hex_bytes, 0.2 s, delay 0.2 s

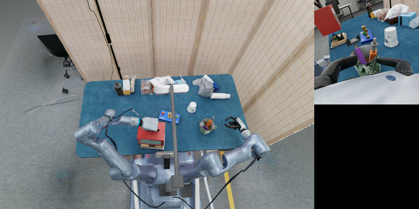R 487 1233 482, -92 23 30, 36 27 89, 33, tips -2 93 120, -15 122 146, -20 78 91, -37 79 82, -54 81 72. L -57 1129 394, 0 100 -5, 100 0 -9, 44, tips 1 91 128, 19 126 151, 19 79 82, 36 83 73, 54 83 67. Camera 1397, -1 89 46, 100 2 0

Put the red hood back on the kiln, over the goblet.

8008008008008008009B28008008008008008008008008008008008008008008008107F78DA8067F37FCFFF800800800800800800800800800800800800800800800
